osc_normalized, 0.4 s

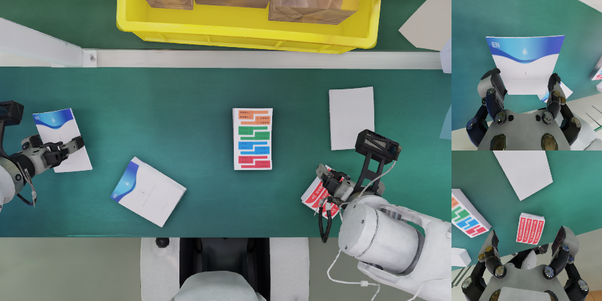R 291 -249 103, 19 -9 -98, -39 -92 1, 113. L 360 347 68, 28 -27 -92, 13 -94 32, 90. Camera 452 1 876, -13 0 -99, 0 -100 0

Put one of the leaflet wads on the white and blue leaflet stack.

[0.203, -0.070, -0.055, 0.012, 0.029, 0.133, -0.90, -0.171, -0.237, 0.046, -0.177, 0.001, 0.257, -0.11]
